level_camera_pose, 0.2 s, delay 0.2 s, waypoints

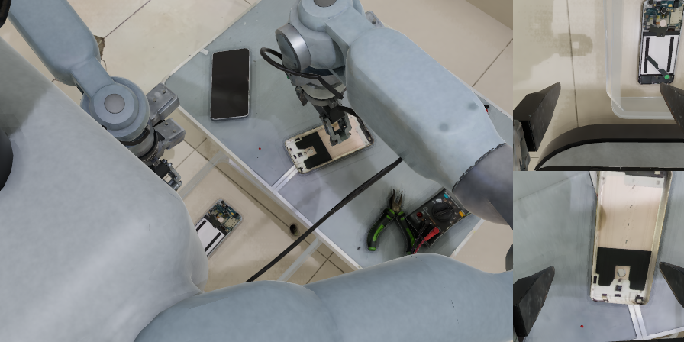R 109 809 409, 8 100 5, 52 1 -85, 91. L -187 936 358, 3 100 4, 74 0 -68, 83. Camera 1126, 0 93 37, 100 0 0
R527702352508600505552501415091 L453734340503600504574500432083

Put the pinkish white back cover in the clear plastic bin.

R531702349508600504545500411091 L449729344504600504573500432085
